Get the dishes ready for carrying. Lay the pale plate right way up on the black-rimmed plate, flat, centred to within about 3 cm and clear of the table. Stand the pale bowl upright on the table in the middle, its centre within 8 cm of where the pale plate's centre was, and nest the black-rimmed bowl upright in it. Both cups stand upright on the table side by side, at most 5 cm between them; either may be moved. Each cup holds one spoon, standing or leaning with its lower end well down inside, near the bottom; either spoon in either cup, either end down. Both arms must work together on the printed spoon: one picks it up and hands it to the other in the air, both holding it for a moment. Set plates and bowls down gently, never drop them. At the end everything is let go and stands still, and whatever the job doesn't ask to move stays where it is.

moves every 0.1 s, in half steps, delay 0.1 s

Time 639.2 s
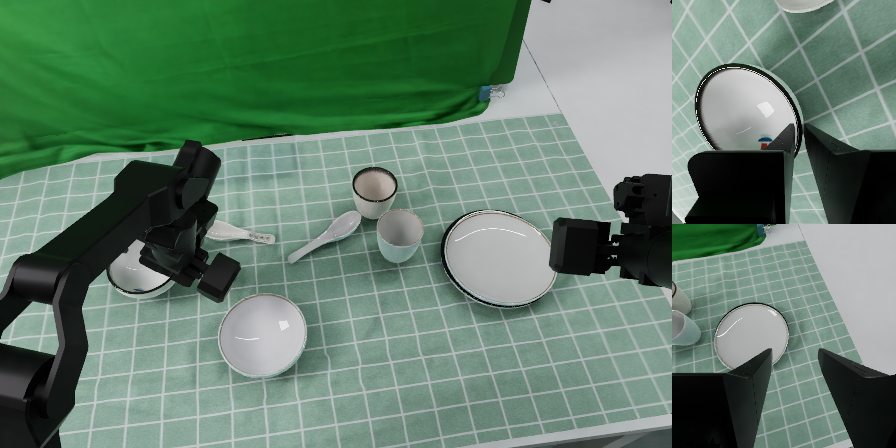C556 R583642336507578562599499490042 L435676343474596511589528463006

L562436451500526500494
L587452432500538500494
L594466423500542500494
L601484420500548500494
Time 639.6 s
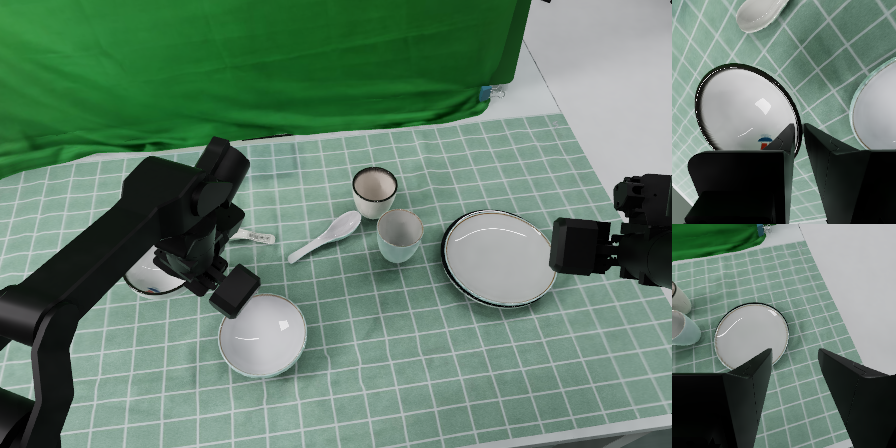C556 R583642336507578562599499490042 L447666334477596516580528447006

L603490420500550500494
L599502422500550500494
L596508423500548500494
L573512442500536500494
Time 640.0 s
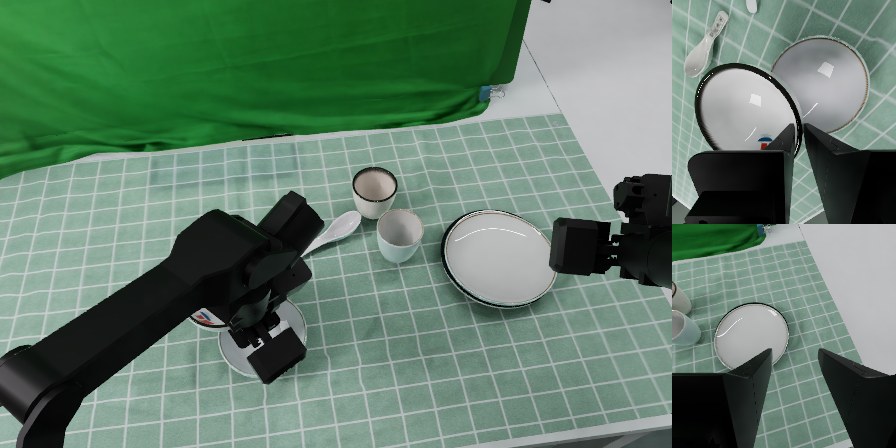C556 R583642336507578562599499490042 L470665316485596523554527420006

L553510459500526500494
L523506481500512500494
L507502493
hold
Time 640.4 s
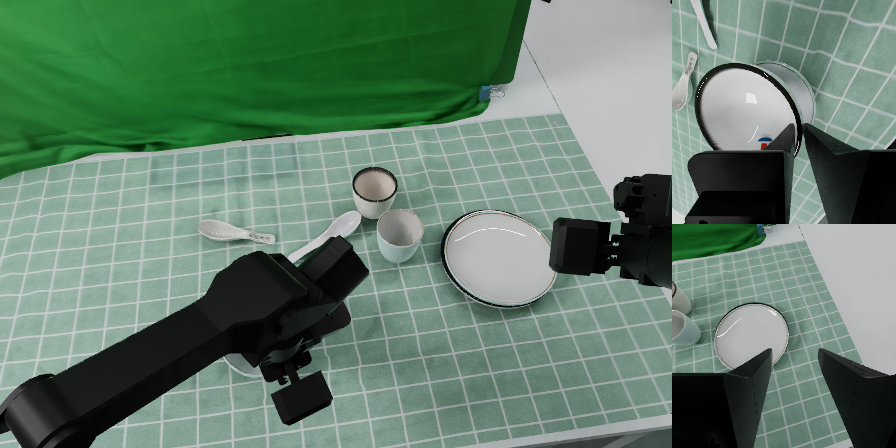C556 R583642336507578562599499490042 L477666311488596524544527415006

hold
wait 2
L498520500
L500540498
L500548498
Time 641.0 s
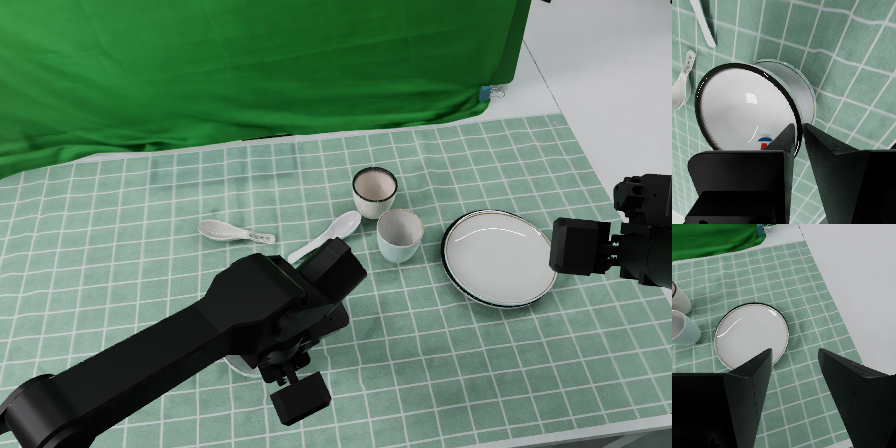C556 R583642336507578562599499490042 L476670311488596525545527415006

L502544500
L502534502
L500528502
L500514500
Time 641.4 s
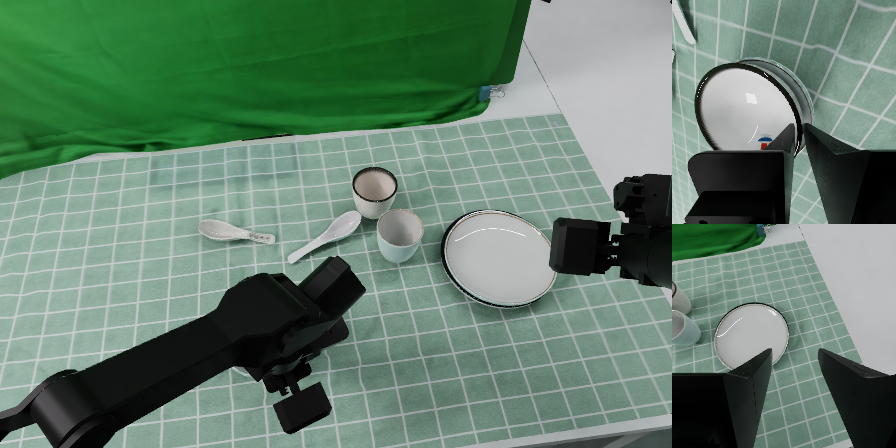C556 R583642336507578562599499490042 L476677311488596525544527415006

L500506500
L500504498500500502515
L498502498500500502515
L498502498498502502513
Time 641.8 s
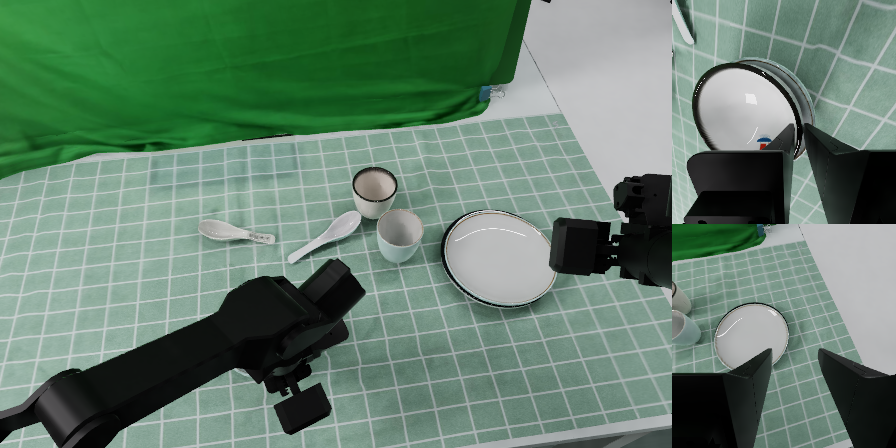C556 R583642336507578562599499490042 L476677311487596525544528415024

hold
hold
hold
hold
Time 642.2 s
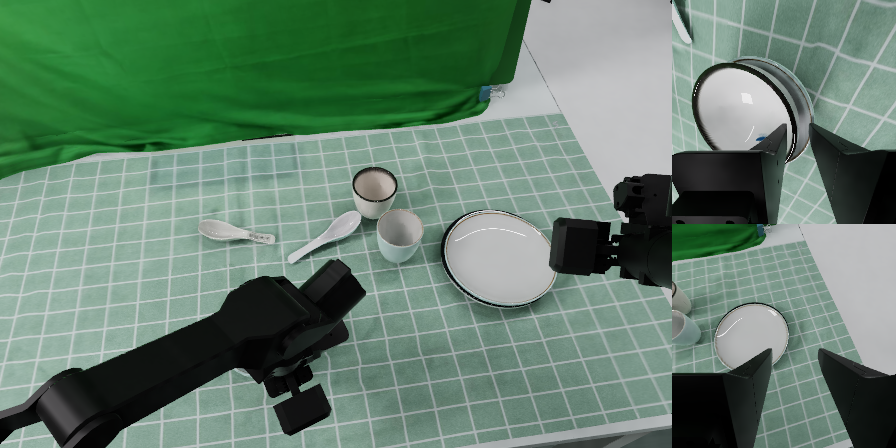C556 R583642336507578562599499490042 L476677311487596525544528415019

L502476498500498500500
L505450497
L508446529498494490509
L509460560497490481509
L513478601496490471500
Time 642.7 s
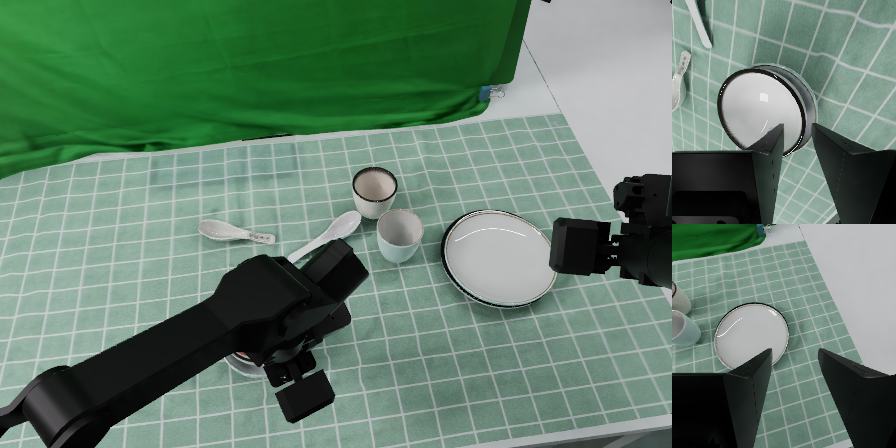C556 R583642336507578562599499490042 L478669316492597523550524416030

L516490624497492465500
L516504640501496464500
L518514638505500464500
L517532630509506467500
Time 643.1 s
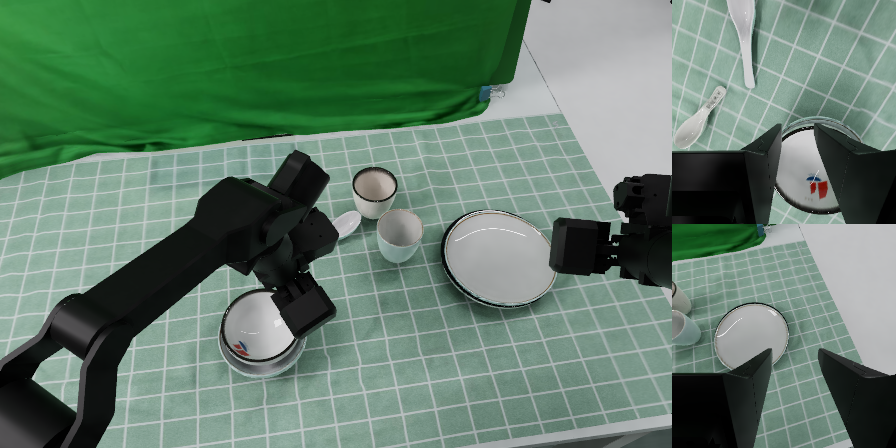C556 R583642336507578562599499490042 L480670339511597522557512419029

L514546623511508469500
L511546591509508477500
L509538562506506485500
L506518529503504492500
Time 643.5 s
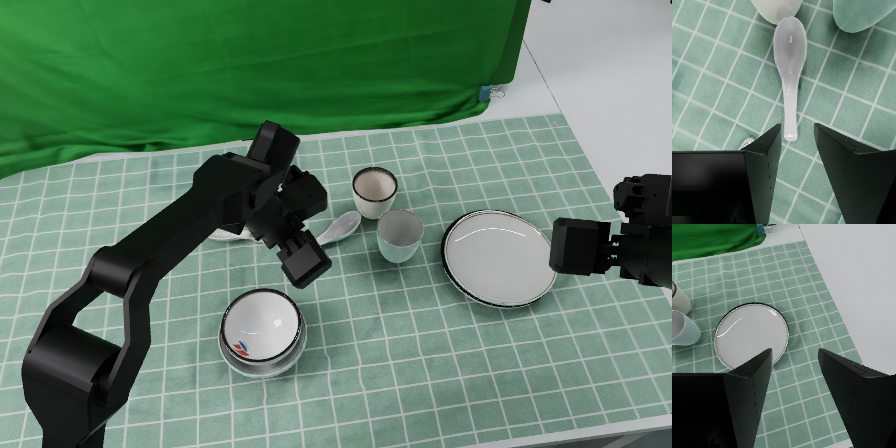C556 R583642336507578562599499490042 L483680361531591527555506417029

L501504510
hold
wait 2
L506520501
L512540504
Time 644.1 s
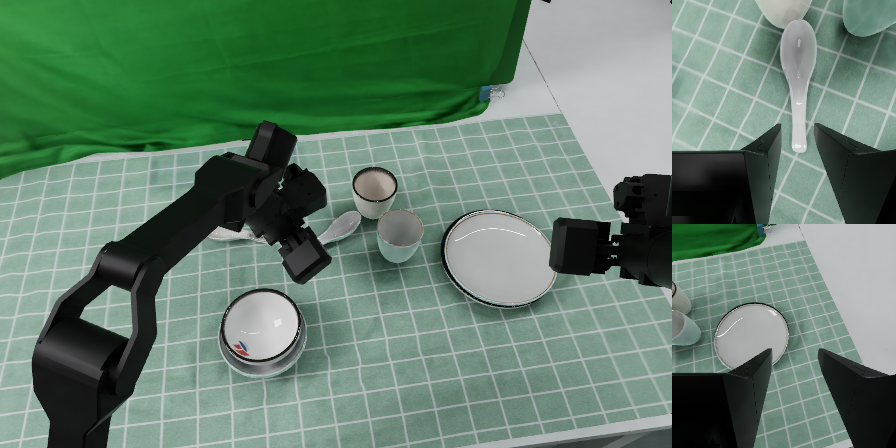C556 R583642336507578562599499490042 L483681362533591527555506416029

L513544508
L513538510
L507520507500500500471
L502506502500500498471
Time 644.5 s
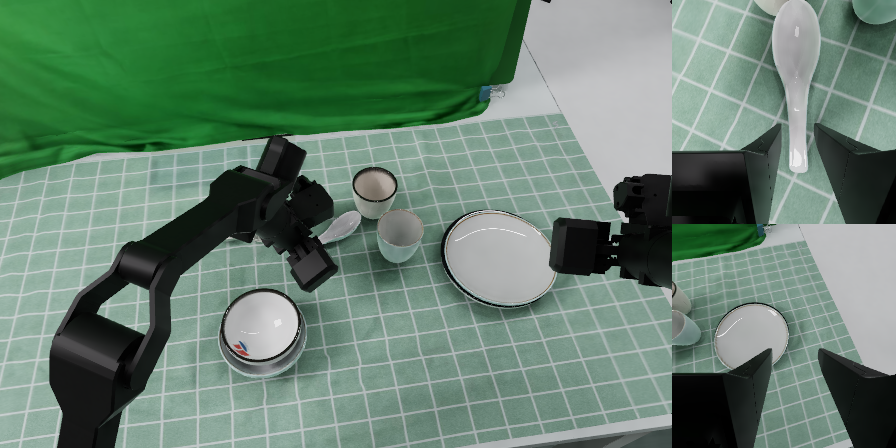C556 R583642336507578562599499490042 L486689363533591527554505416021

L500498502502500498486
L500500500500500500488
L500500500500500500488
L500500500500500500488
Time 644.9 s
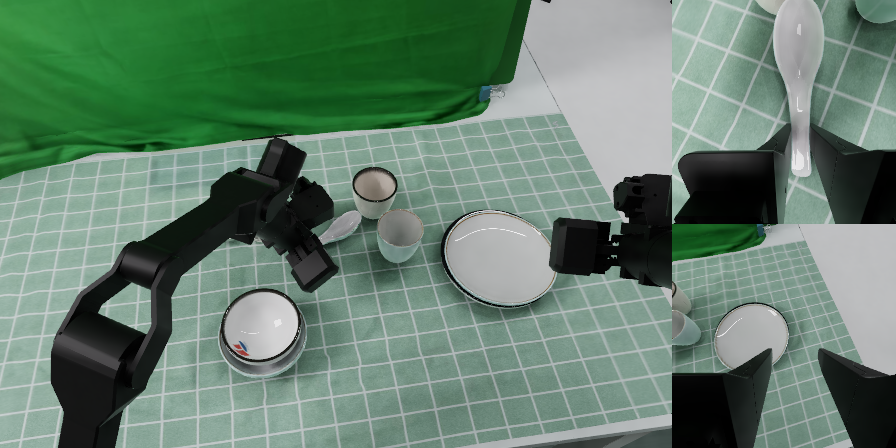C556 R583642336507578562599499490042 L486689363533590527554505416012

hold
hold
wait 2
L498472500504502503490
L496446497506506503490
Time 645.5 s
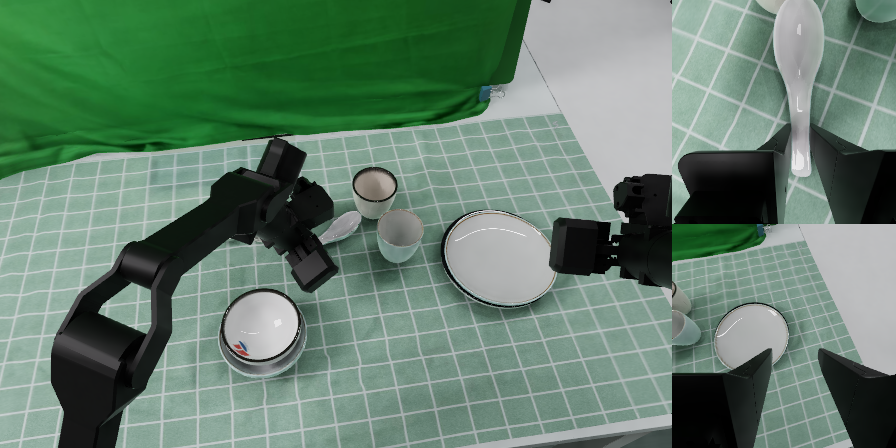C556 R583642336507578562599499490042 L486689363533590527554506416012

L507410509523528509490
L519390519538550516490
L524384526547560521490
L524390526547560523490
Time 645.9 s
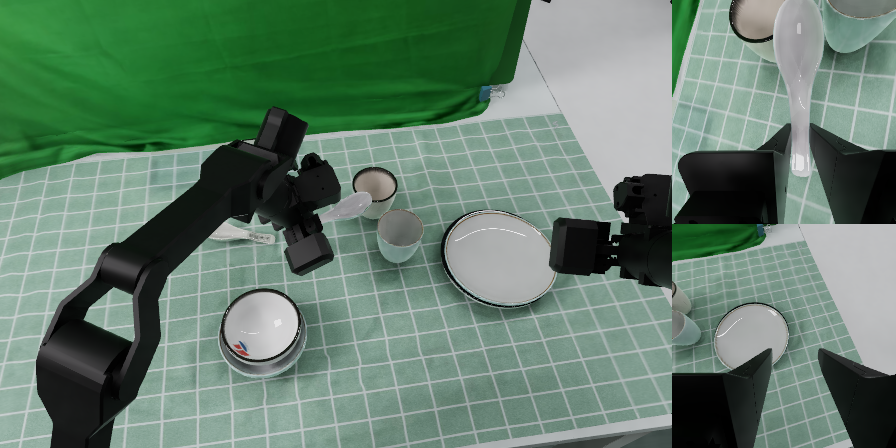C556 R583642336507578562599499490042 L488671366534587535532525408012

L524412526548558527490
L526428528550558530490
L528450528550556532490
L526460528550554532490
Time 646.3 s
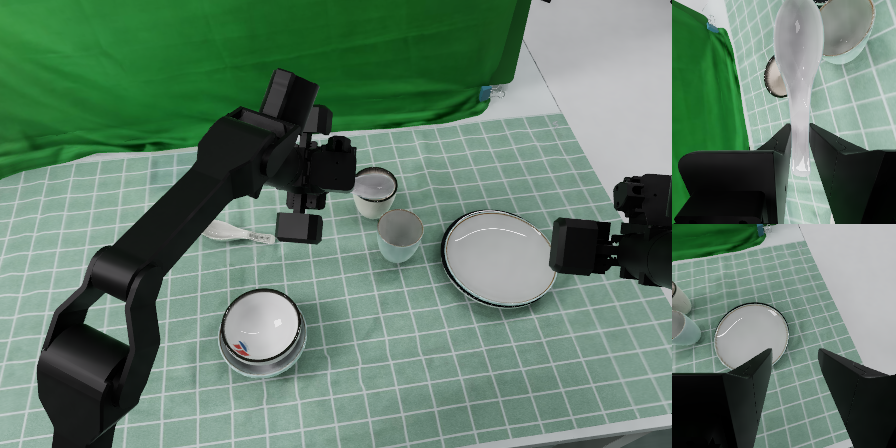C556 R583642336507578562599499490042 L494653373538579549481558421012

L526472530552550534490
L528476530551550536490
L528476528553548538490
L528476530555546540490
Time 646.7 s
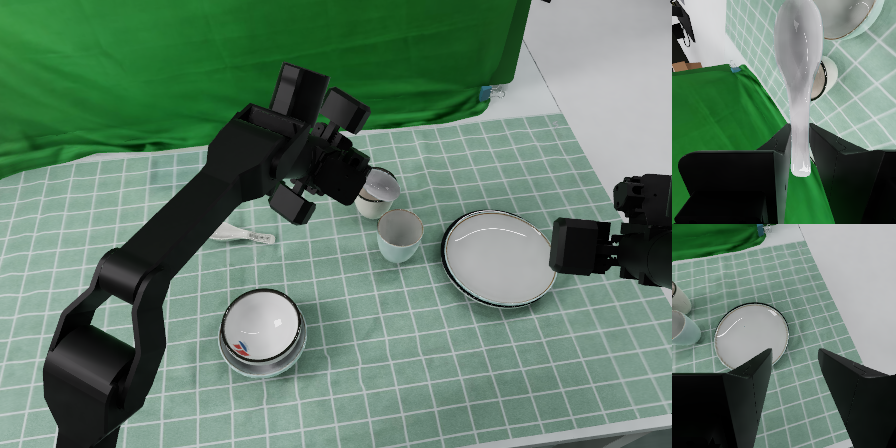C556 R583642336507578562599499490042 L500648380541568561443571459012

L528478530554542542490
L528480530554540544490
L528484530554538546490
L528486530554536546490
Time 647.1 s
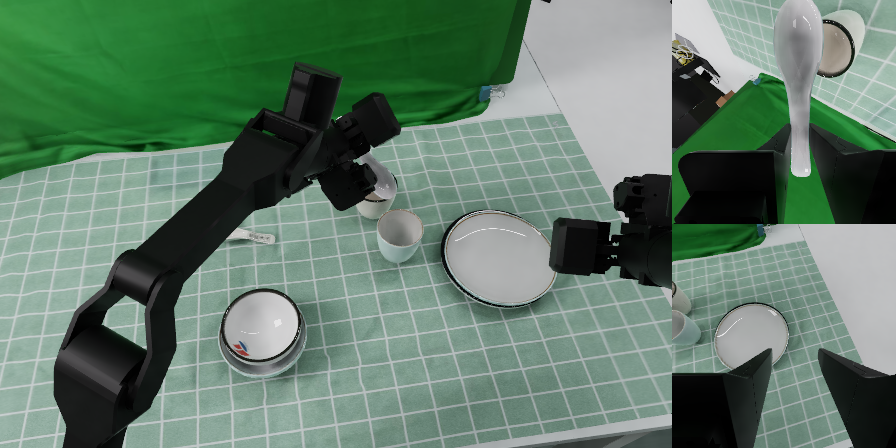C556 R583642336507578562599499490042 L505644385543557570420560500012

L528486530556532547490
L528488528556530547490
L521494521543522539490
L516494515530514529490
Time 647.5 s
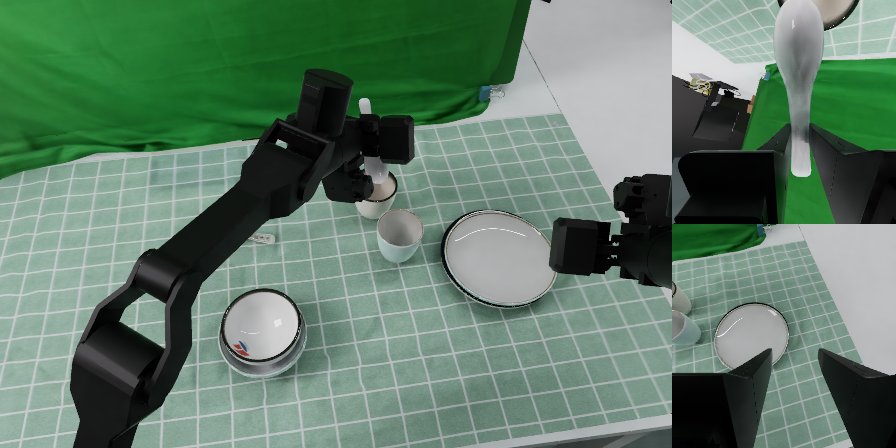C556 R583642336507578562599499490042 L511642392545542578411521540012

L507496509514506512490
L501500504
hold
hold
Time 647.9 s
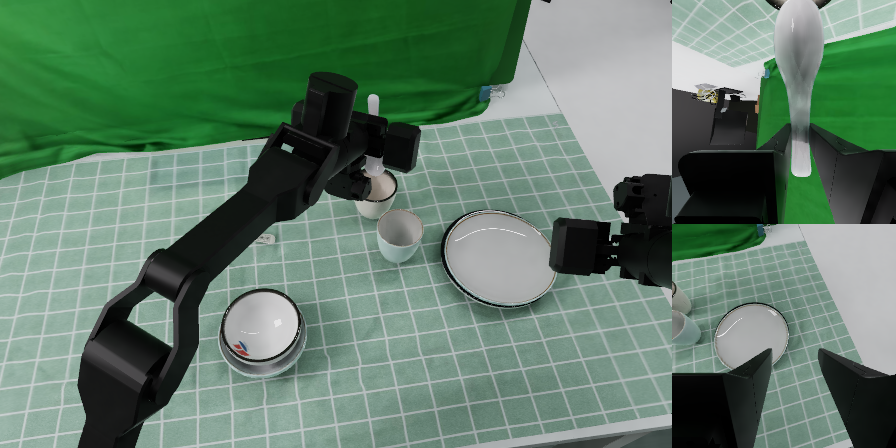C556 R583642336507578562599499490042 L512642393545540580411514544012

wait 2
L502524498
L505548497
L503568494
L503572494
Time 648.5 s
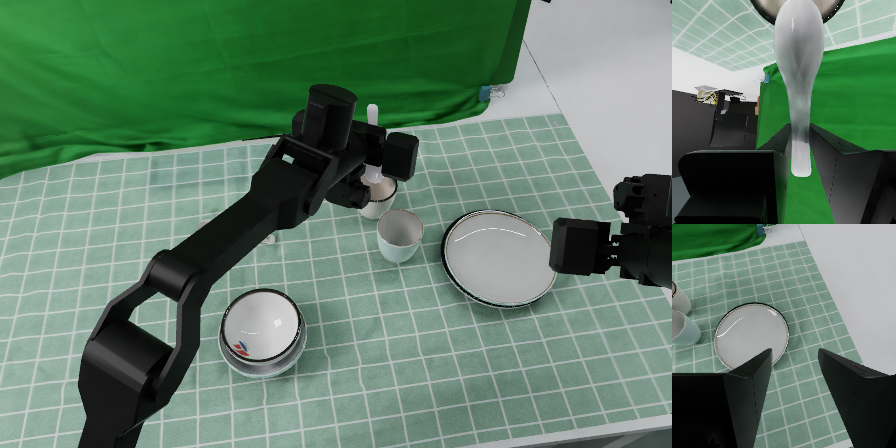C556 R583642336507578562599499490042 L512648392546540579411514544012

L503562496498498500490
L503552496
L502538498
L500532500
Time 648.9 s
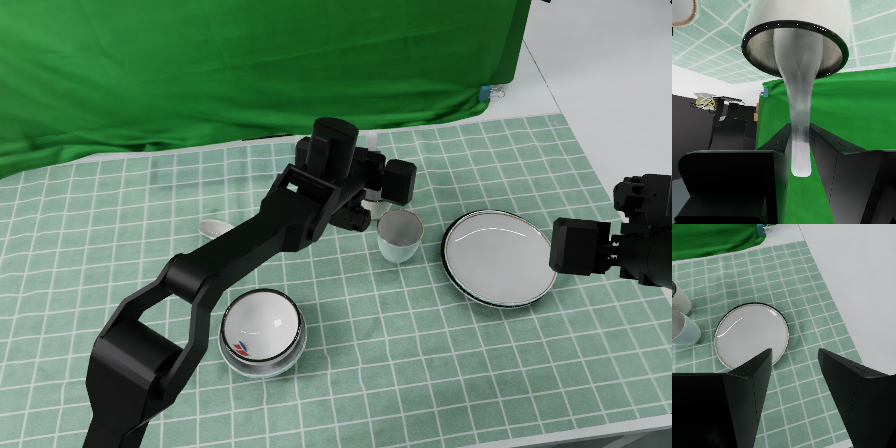C556 R583642336507578562599499490042 L512659391545541579411515543012

L500516500
L500504500
L500498500500500500527
L500498500500500500527
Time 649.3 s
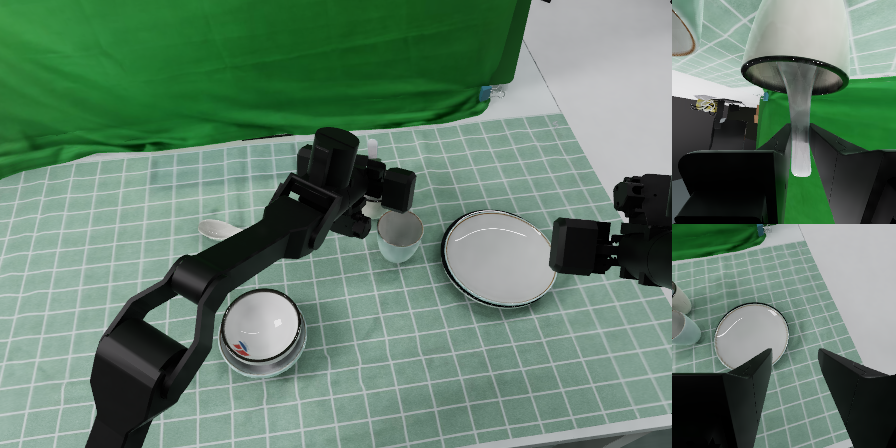C556 R583642336507578562599499490042 L513663391545541579411515543013

L500498500502500500524
hold
hold
hold
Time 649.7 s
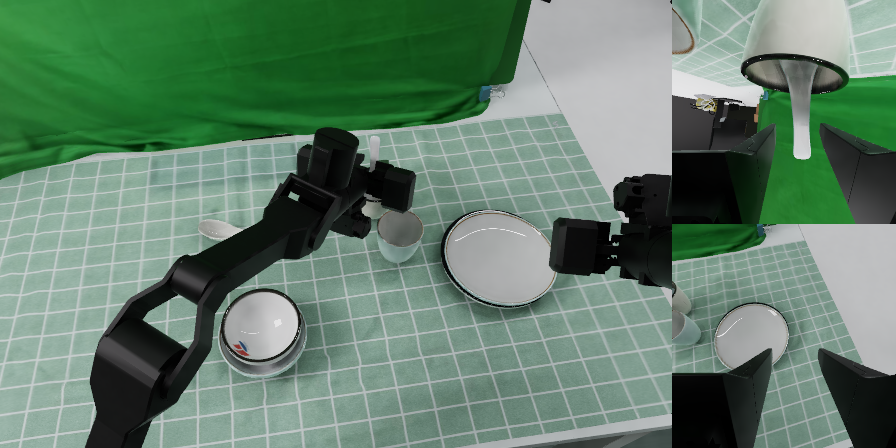C556 R583642336507578562599499490042 L513662391545540580411515543039

hold
L487486480
L474470460
L456480455485492494495
L445496461468484485495
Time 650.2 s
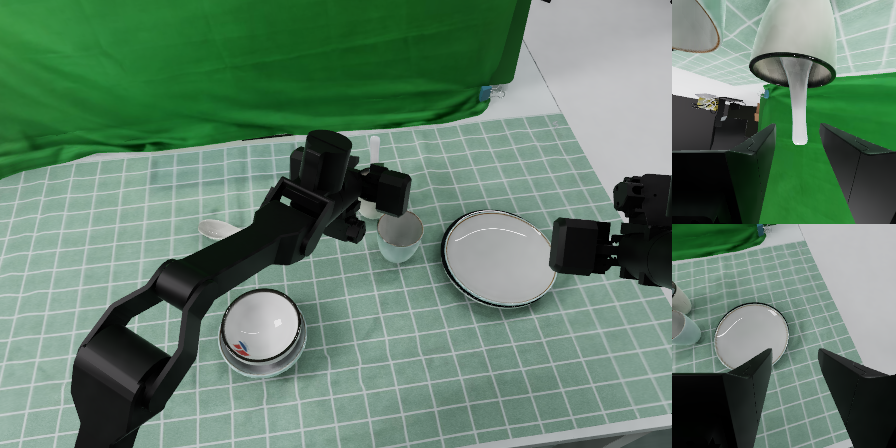C556 R583642336507578562599499490042 L508658385544542579411516542035

L431518472451472475500
L426532479440462471500
L424538483436456468509
L424538483438452469509
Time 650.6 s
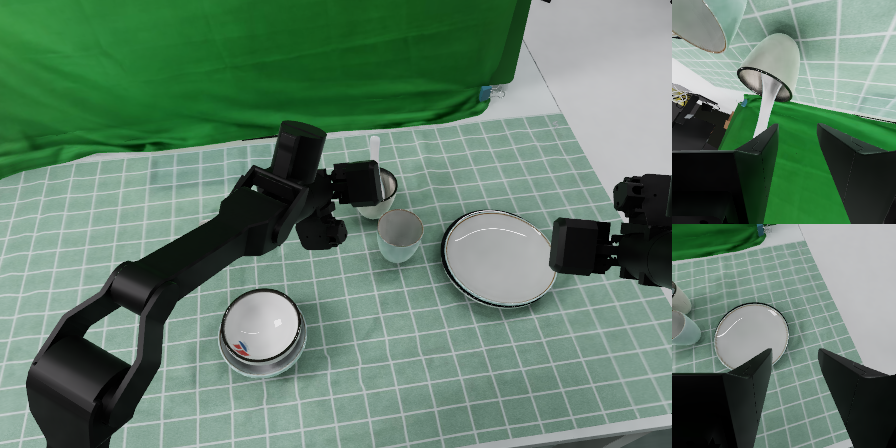C556 R583642336507578562599499490042 L495662380536561571409540512036

L426536483442448471500
L426536483443444473500
L428538481445440476500
L428536481447438478500
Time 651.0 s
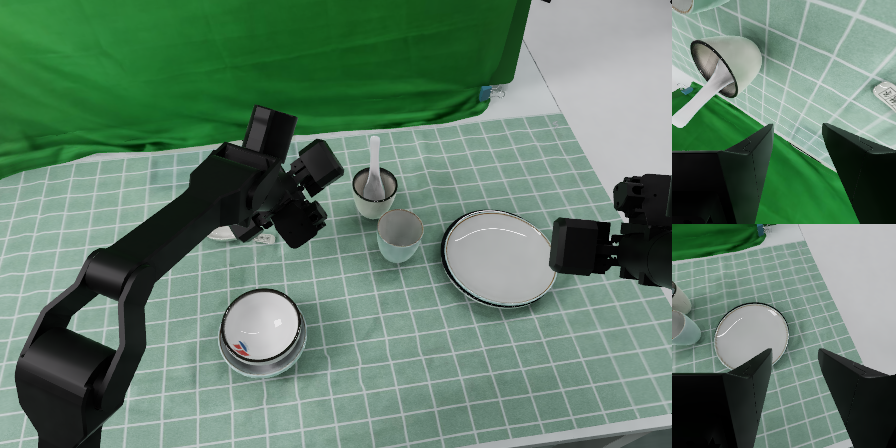C556 R583642336507578562599499490042 L478670376523582552427550453043

L430534481448438480500
L428534481450434482500
L430536481454432485490
L432534482455432487490
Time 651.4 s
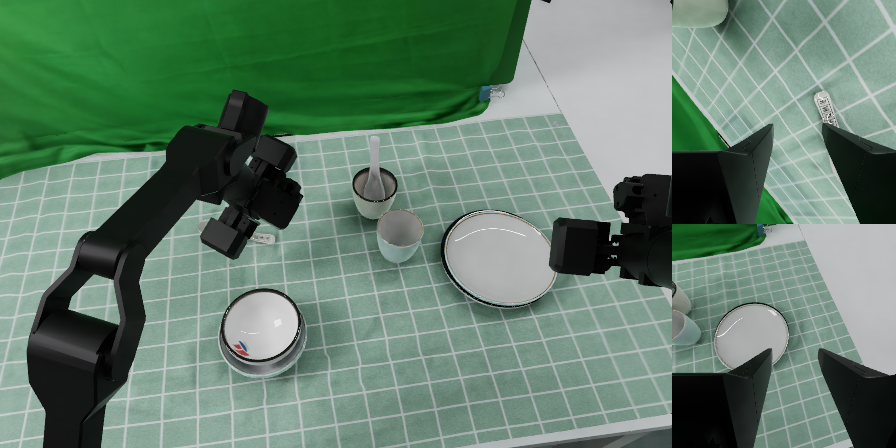C556 R583642336507578562599499490042 L465675372514593533458536416039

L447526486465448491500
L463518490475462494500
L484510496488482498500
L496502499496494499500
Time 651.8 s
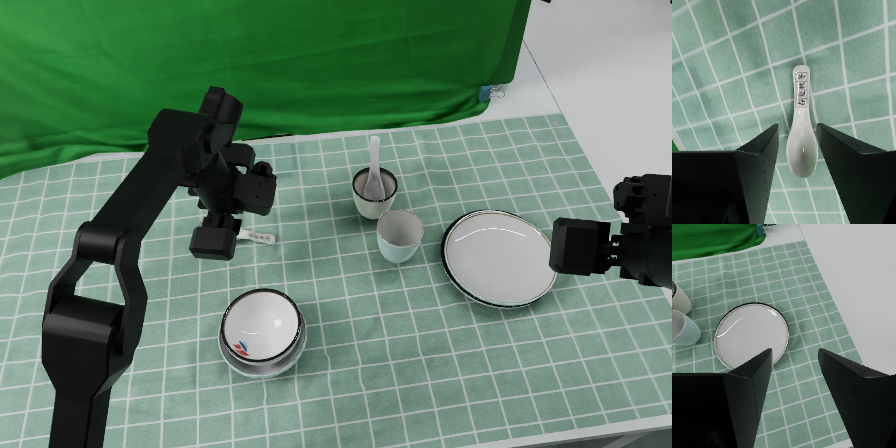C556 R583642336507578562599499490042 L456680369510598516491517402033

L502500500
hold
hold
hold
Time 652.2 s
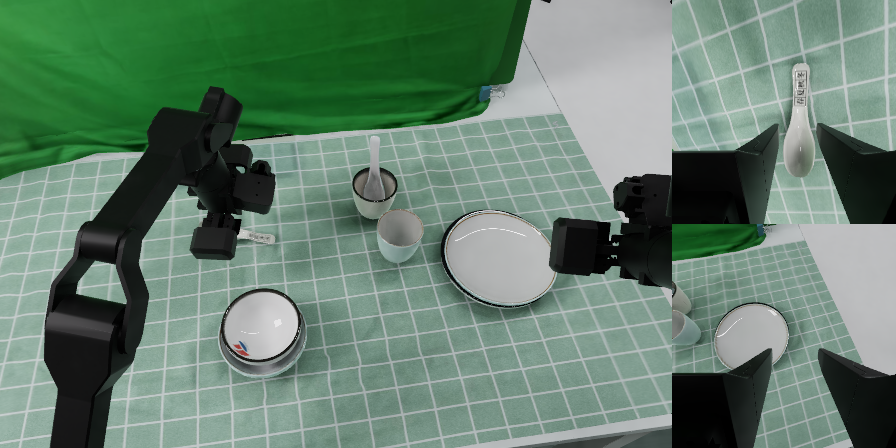C556 R583642336507578562599499490042 L455680369510598515493516402033

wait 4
L500518500
L502536500
L504538503
L504532503
L503526505
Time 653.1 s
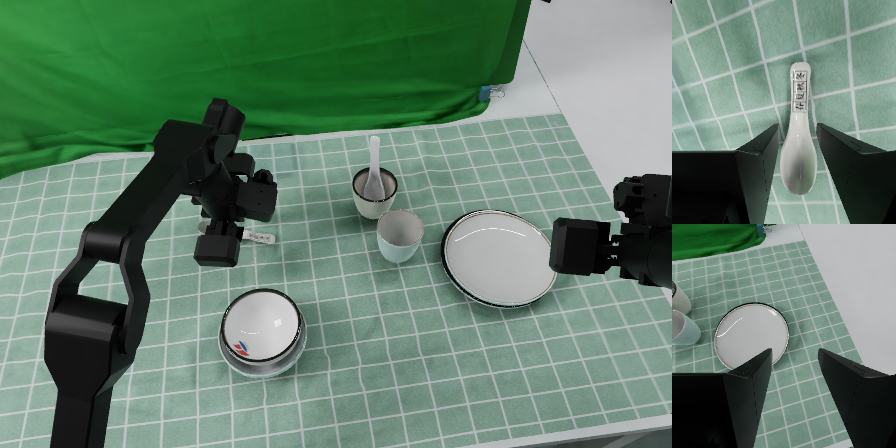C556 R583642336507578562599499490042 L456685369510598515492516402033

L501526504
L502516502500500500466
L502506502500500500466
L500500500500500500481
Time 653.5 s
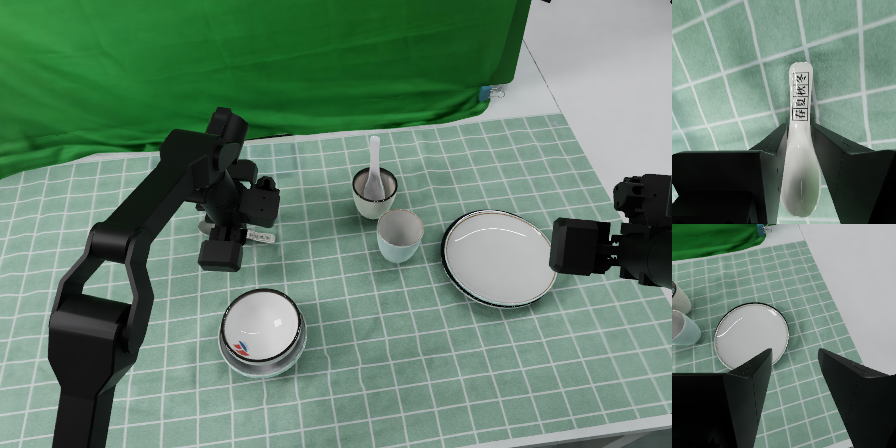C556 R583642336507578562599499490042 L456689370510598515492516402019

L500502500500500500483
L500502498500500500483
L500502498500500500483
hold
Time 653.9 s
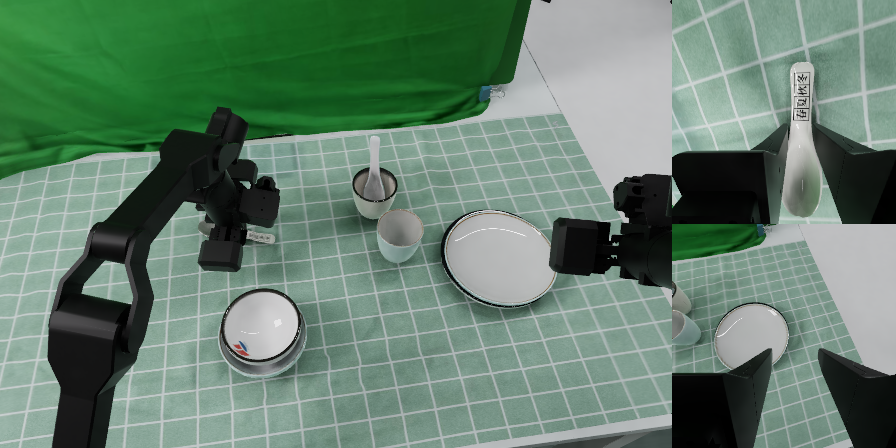C556 R583642336507578562599499490042 L456689370510598516492516402018

hold
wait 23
R474496512498504512500 L506476499502498498490
R446490522496508528500 L512450498505498497490
R412482537491516545500 L547432499521490483490
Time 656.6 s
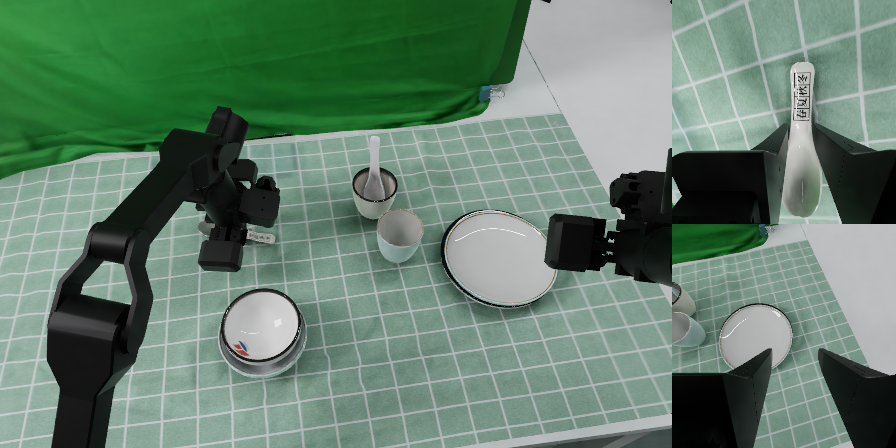C556 R579641338504579561599504488042 L457687370510598516493517402018

R390480544486522556500 L575428499537484469490
R377476550479528560500 L602424497543482454490
R377478550473530559500 L608420494544484448490
R377476550468534554500 L610416494541488441490
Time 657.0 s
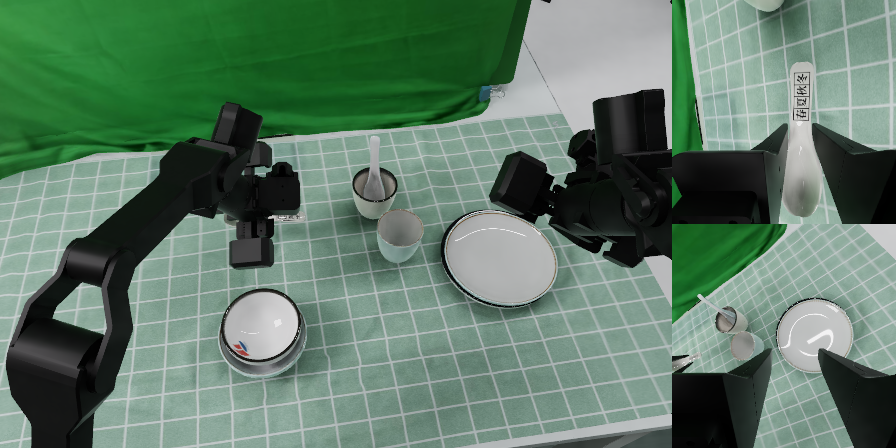C556 R558637347484583553588536469042 L473673370528587541510539409018

R377476550464538551500 L612416492537490439490
R377474550461542547500 L608416492532498436490
R377476550459544544500 L604418491528502435490
R392484545460540535500 L580438492520504450490
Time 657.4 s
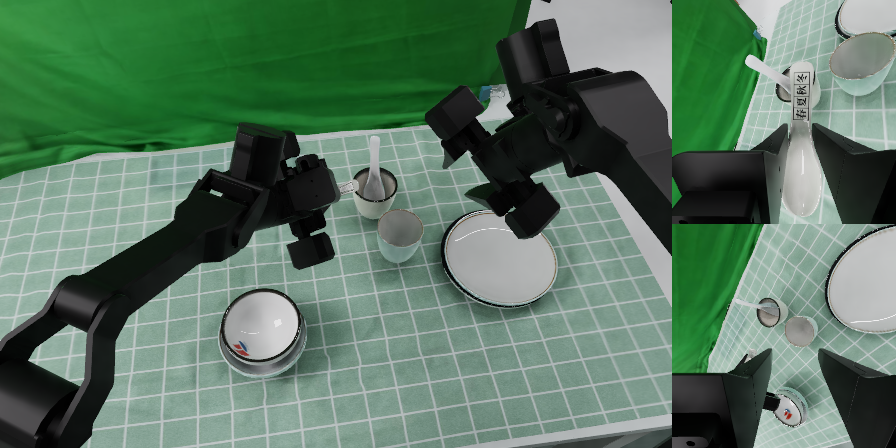C556 R530633358467587536555549433042 L498656369559552562538551423018

R407492539464536527500 L557450494515504464490
R439514531480522515500 L527474498507502483490
R460532522491510507500 L510490499503502494490
R482526513
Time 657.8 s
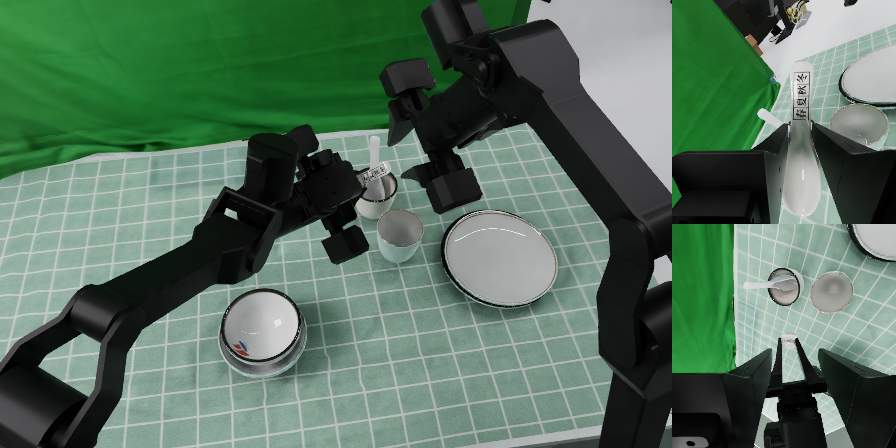C556 R516635365462588528536542417042 L505650369566538565545549425018

R495508505
hold
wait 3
R495512505500502502500
R492528513
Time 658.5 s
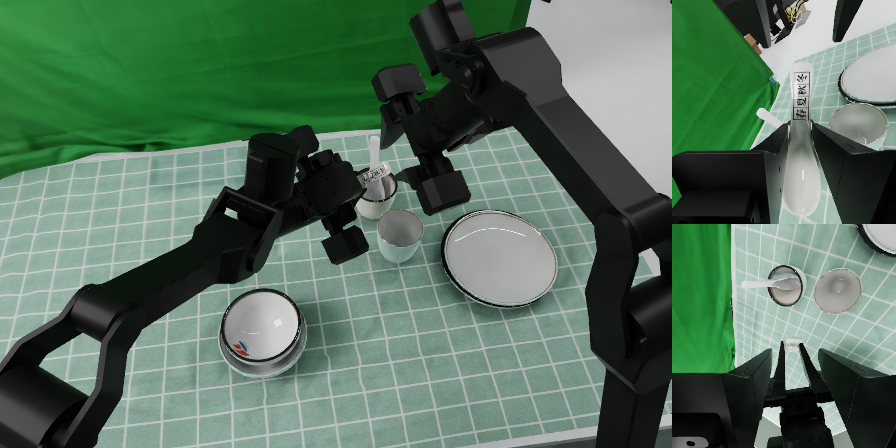C556 R515637365462588528536542416042 L505650369566538565545549425018

R490532515
R488530510
R489526508
R488526510
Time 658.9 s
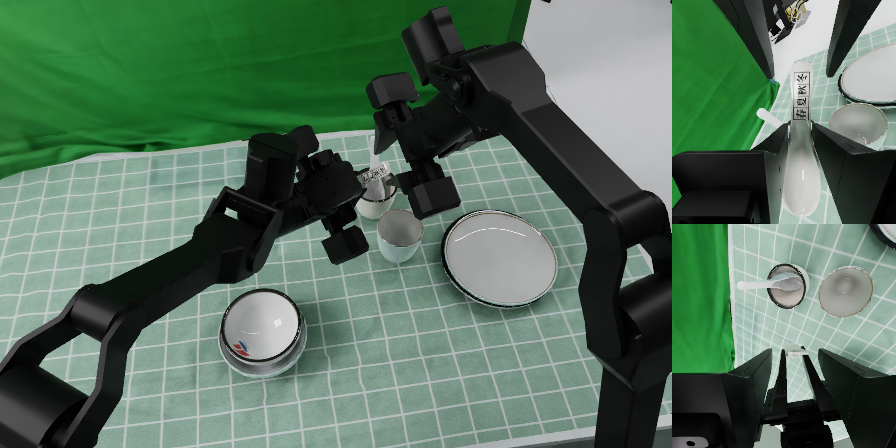C556 R513642367462588528535542416042 L505650369566538565545549425018

R493516507500500502460
R498506502500500502460
R502502500500500500473
R500500500500500500486
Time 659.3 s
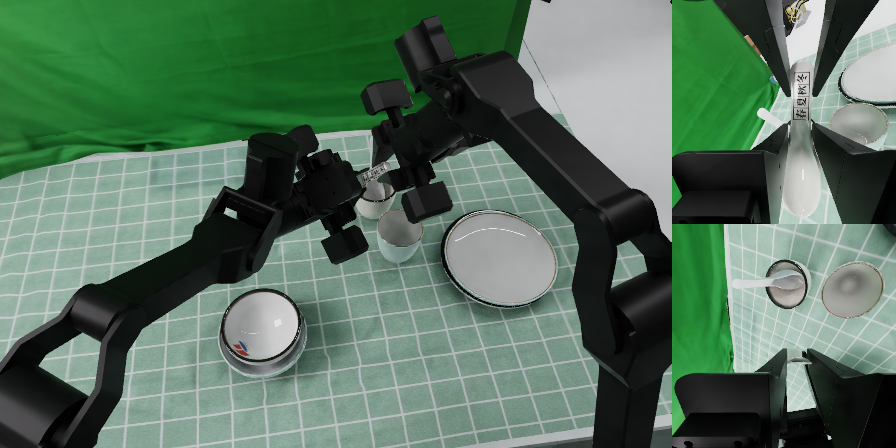C556 R512645368461588528535542416015 L505650369566538565545549425018

R500500500500500500486
R500500500500500500486
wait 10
L500500500500500500522
L500500500500500500522
L500500500500500500520
hold
